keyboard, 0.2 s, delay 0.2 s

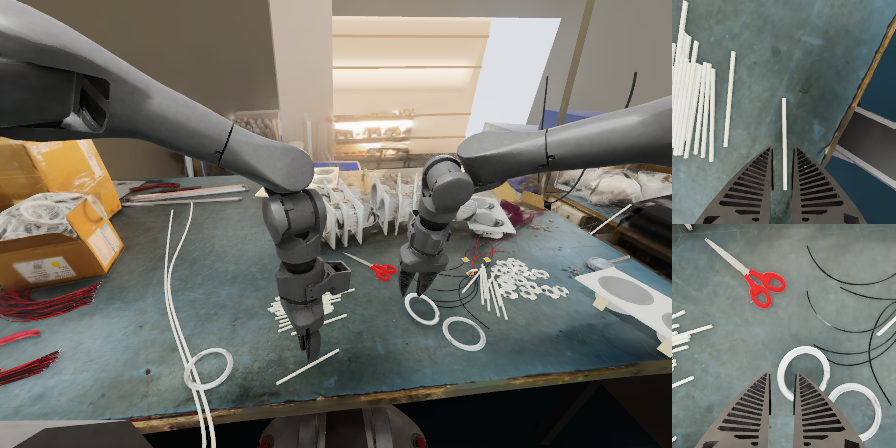R 195 505 522, 0 98 20, 100 0 1, 32. L -60 531 369, 0 100 0, 51 0 -86, 25. Base. Camera 587, 0 50 86, 100 0 0

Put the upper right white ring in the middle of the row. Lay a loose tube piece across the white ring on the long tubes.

R> a1 f8 w6 e5 L> f18 s2 x1
